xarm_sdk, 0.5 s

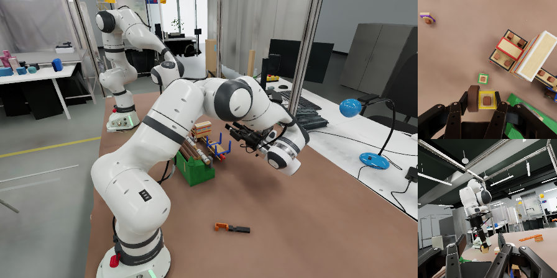R 472 -147 239, -44 86 26, 85 49 -18, 64. L 283 123 146, 13 11 -99, 65 -76 0, 51. Camera 53 -936 716, 30 79 -53, 93 -36 0
right.set_servo_cartesian([471.8, -147.5, 238.6, -35.2, -71.4, -26.1])
right.set_gripper_position(626)
left.set_servo_cartesian([283.0, 122.7, 145.8, 179.9, -9.8, 40.6])
left.set_gripper_position(499)

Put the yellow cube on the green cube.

right.set_servo_cartesian([471.8, -147.5, 238.5, -35.4, -71.5, -26.0])
right.set_gripper_position(623)
left.set_servo_cartesian([274.9, 139.7, 131.7, 179.8, -14.4, 33.2])
left.set_gripper_position(109)
